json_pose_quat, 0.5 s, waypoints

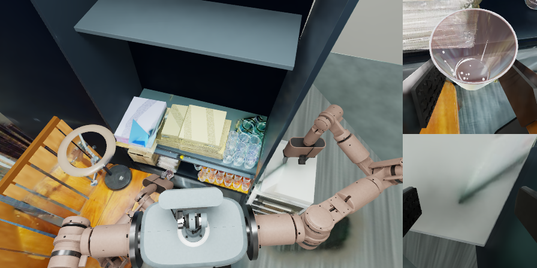R 346 -493 393, -1 2 -100, 6 100 2, 82. L 431 152 63, 58 -35 -74, -49 -87 3, 47. Camera -127 -18 1483, 51 -3 -86, -6 -100 0
{"right": {"position": [0.346, -0.493, 0.393], "rotation": [0.004, -0.031, -0.999, -0.009], "gripper": 0.082}, "left": {"position": [0.431, 0.152, 0.063], "rotation": [0.104, 0.904, -0.230, 0.346], "gripper": 0.047}}

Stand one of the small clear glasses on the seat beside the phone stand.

{"right": {"position": [0.347, -0.493, 0.393], "rotation": [0.004, -0.032, -0.999, -0.009]}, "left": {"position": [0.431, 0.308, 0.070], "rotation": [0.027, 0.924, -0.065, 0.375], "gripper": 0.042}}
